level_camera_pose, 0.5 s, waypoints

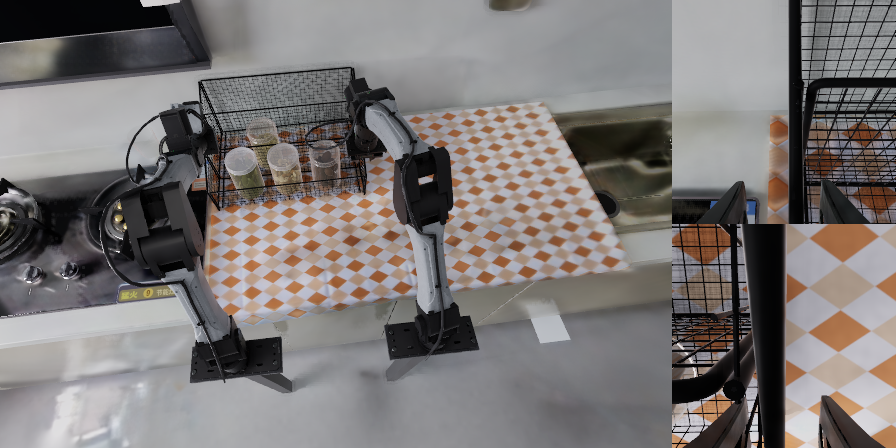R 59 795 641, -2 98 20, 99 -1 13, 35. L -380 746 687, -12 54 83, 99 0 14, 36. Camera 891, -2 88 48, 100 2 0
R515699410498598520599499513035 L405686422488554583599500514036

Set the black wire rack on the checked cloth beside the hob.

R515698411496598521599501512036 L406685420489554583599500514036
